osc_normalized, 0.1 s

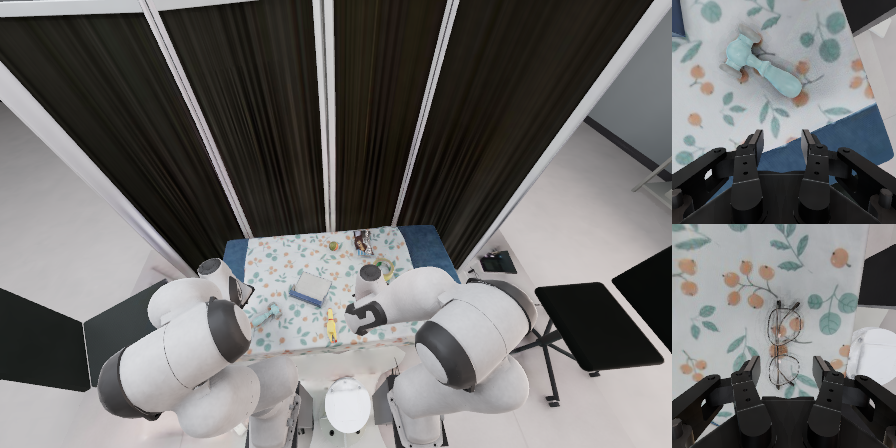R 295 -97 83, 0 0 -100, -99 -12 0, 54. L 318 408 117, 0 0 -100, -92 40 0, 40. Camera -95 15 1133, 64 -1 -77, -3 -100 -2

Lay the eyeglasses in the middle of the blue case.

[0.000, 0.000, 0.000, 0.000, 0.000, 0.000, -0.27, 0.000, 0.000, 0.000, 0.000, 0.000, 0.000, 0.06]
